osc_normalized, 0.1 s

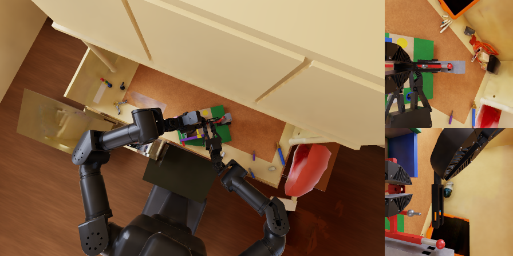R 577 22 124, 80 55 -26, 57 -82 0, 14. L 561 48 201, 41 -57 -72, -82 -58 -1, 10. Camera 413 46 1126, 11 4 -99, 38 -93 0

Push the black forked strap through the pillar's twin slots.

[0.000, 0.000, 0.000, 0.000, 0.000, 0.000, 1.00, 0.004, -0.011, -0.008, 0.000, 0.000, 0.000, 1.00]
